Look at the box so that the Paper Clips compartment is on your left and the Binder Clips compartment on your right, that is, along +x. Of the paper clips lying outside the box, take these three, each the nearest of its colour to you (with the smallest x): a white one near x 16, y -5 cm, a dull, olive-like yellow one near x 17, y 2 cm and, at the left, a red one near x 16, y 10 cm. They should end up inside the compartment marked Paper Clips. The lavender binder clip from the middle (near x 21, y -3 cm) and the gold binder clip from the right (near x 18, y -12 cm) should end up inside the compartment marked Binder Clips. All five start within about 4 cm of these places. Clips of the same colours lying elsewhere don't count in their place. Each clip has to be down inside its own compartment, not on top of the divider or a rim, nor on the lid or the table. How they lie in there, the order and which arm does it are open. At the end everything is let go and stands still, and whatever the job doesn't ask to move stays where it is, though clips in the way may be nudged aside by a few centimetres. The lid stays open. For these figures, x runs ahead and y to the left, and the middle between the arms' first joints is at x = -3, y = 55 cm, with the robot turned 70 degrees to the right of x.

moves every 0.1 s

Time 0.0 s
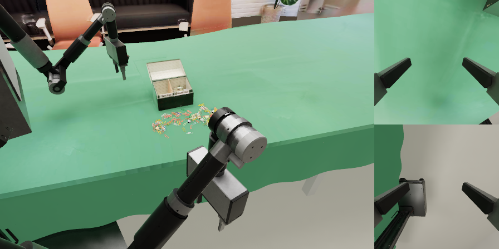C539 R517643335499600502556502417082e472631292 L422643521500600501556501417082e361625490

L508497488500501499500
L513495476500502498500
L523491461500505496500
L529488451500507495500
L534487447501508494500
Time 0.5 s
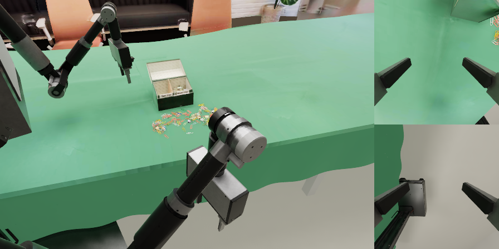C539 R517643335499600501556502417082e472631292 L434638503507600502549498413082e369625481

L538487445501509493500
L542489448501510492500
L544491452502510491500
L548493455503510491500
L550495457503510492500
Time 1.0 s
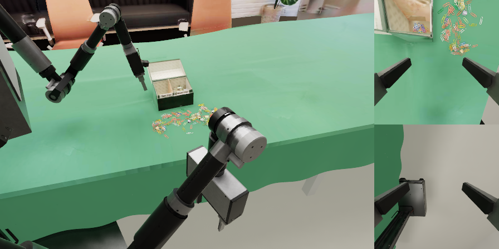C539 R517643335499600501556502417082e472631292 L459632477524597504532496406082e380623471

L552497462503510492500e517489503
L555498465503510492500e518485510
L556501472504509493500
L558502475503508494500
L553503478502506495500e524478508
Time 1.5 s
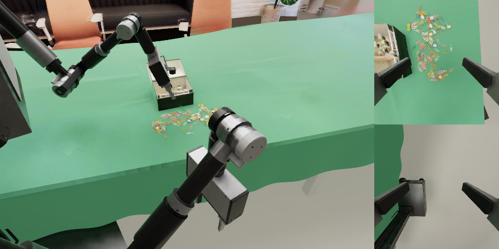C539 R517643335499600501556502417082e472631292 L491630460539592504516497401082e392614471

L548504482502505496500e523476513
L537502488503504497500
L527502490502502499500
L513502494e508489506
L502502498e501495510
